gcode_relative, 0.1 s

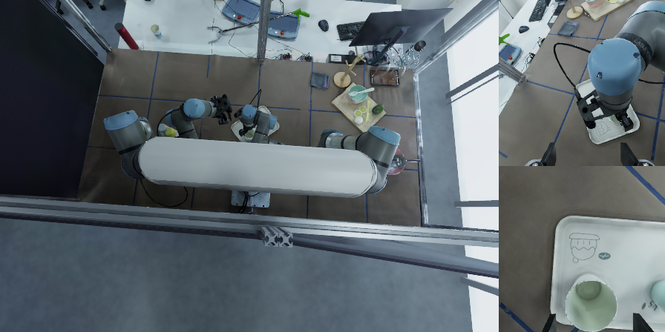R 363 42 128, 0 -1 -100, 69 -72 0, 87. L 358 166 435, 37 -33 -87, -90 -35 -25, 77. Camera -145 16 1581, 18 1 -98, 6 -100 1

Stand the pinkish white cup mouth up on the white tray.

T1 G91 G1 X0.0 Y0.0 Z0.0 A0.0 B0.0 C0.0 S87.6
T2 G91 G1 X1.4 Y7.3 Z-10.5 A1.4 B0.8 C-0.5 S76.6
